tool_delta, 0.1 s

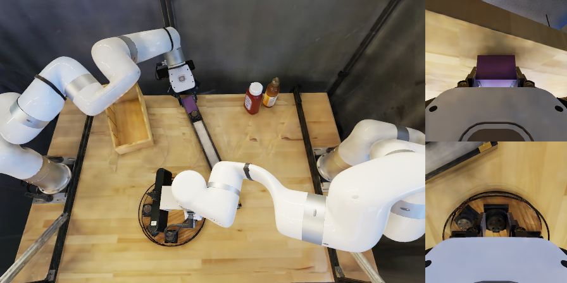R -61 796 135, -1 100 1, -1 1 -100, 33. L -113 862 607, 25 74 -62, 93 0 37, 54. Camera 890, -1 90 43, 100 1 0

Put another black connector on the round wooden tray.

R501500520500501500467 L500500500500500500458
